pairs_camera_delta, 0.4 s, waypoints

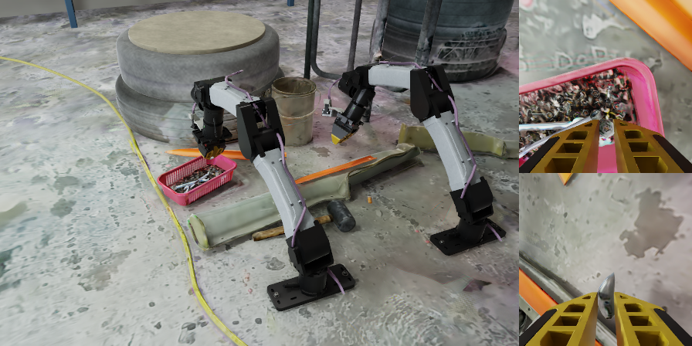R 254 -106 1422, -45 82 36, 52 -8 85, 13. L -149 -55 1336, -13 71 69, 84 -29 46, 12. Camera 788, 0 -83 -56

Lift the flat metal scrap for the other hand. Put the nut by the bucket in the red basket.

R: position x=-82 y=-2 z=-70 rotation rx=+13.1 ry=-35.7 rz=+4.5 grip=-5 | L: position x=-9 y=+21 z=+14 rotation rx=-1.0 ry=+3.2 rz=+0.6 grip=-5
